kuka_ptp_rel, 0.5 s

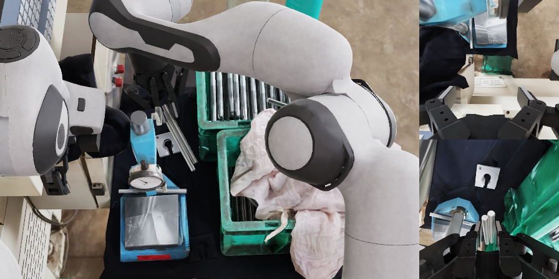R joints 1 53 47 -71 -27 81 -26, 518 85 154, -45 -23 -86, 46 -89 -1, 18. L joints 1 -40 0 -154 0 114 46, 331 236 298, -1 0 -100, -100 0 1, 85. Camera -117 4 1222, 47 0 -88, -1 -100 0

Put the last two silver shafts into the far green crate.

R: PTP_REL {A1 -9.37, A2 -13.87, A3 5.37, A4 -9.60, A5 -1.31, A6 5.05, A7 -15.35}
R: GRIP(0.0)
